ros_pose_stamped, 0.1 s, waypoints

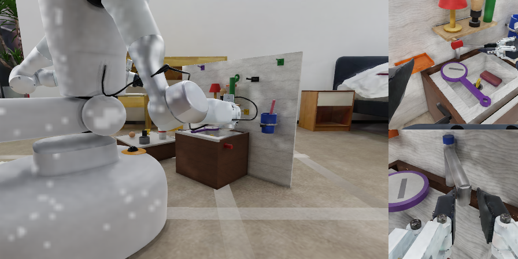R 611 -44 279, 74 61 -26, 64 -77 0, 19. L 404 175 448, 84 -48 -26, -50 -87 0, 95. Camera -212 -768 448, 62 76 -18, 77 -63 0
right_pose: {position: {x: 0.6108, y: -0.0444, z: 0.2791}, orientation: {x: -0.749, y: -0.268, z: -0.571, w: 0.206}}
right_gripper: {position: 0.0188}
left_pose: {position: {x: 0.4035, y: 0.1750, z: 0.4479}, orientation: {x: 0.766, y: -0.205, z: 0.589, w: 0.159}}
left_gripper: {position: 0.0954}

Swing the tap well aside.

right_pose: {position: {x: 0.6176, y: -0.0477, z: 0.2774}, orientation: {x: -0.746, y: -0.275, z: -0.569, w: 0.210}}
right_gripper: {position: 0.0184}
left_pose: {position: {x: 0.4036, y: 0.1755, z: 0.4476}, orientation: {x: 0.766, y: -0.205, z: 0.589, w: 0.158}}
